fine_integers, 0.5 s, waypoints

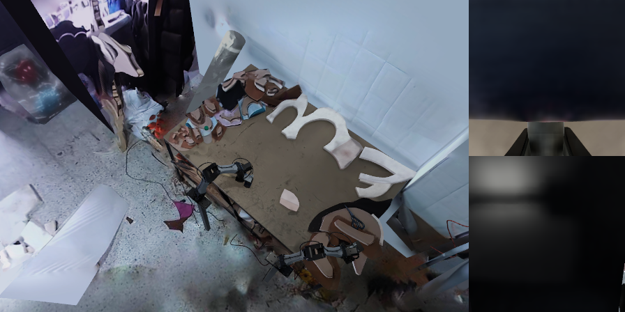R 378 -735 26, 40 -19 -90, -41 -91 0, 97. L 337 224 33, 9 -13 -99, -94 -34 -4, 20. Camera -509 -392 2525, 35 29 -89, 64 -77 0
37833,-73536,2625,28960,-6261,6798,9747,33744,22442,3330,25213,-17718,2336,2020

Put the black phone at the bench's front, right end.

37626,-73623,1563,29148,-6229,6640,6514,33846,22456,3388,25244,-17769,2314,4956
